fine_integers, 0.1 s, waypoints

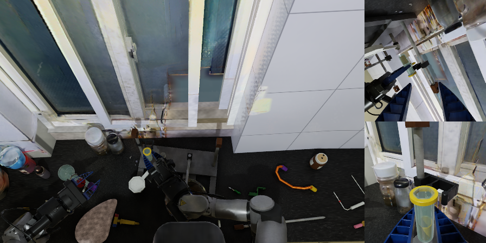R 478 130 161, 79 60 -15, 60 -80 0, 26. L 379 341 180, 73 -65 -21, 67 62 41, 39. Camera 45 -24 1316, 45 1 -89, -1 -100 -2
47824,13023,16149,-20029,-6679,-17191,2560,37915,34054,17961,9760,14938,-2157,3886

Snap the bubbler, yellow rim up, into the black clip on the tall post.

49422,12803,16349,-19904,-6684,-17241,0,37872,33992,17889,9760,14903,-2128,4036
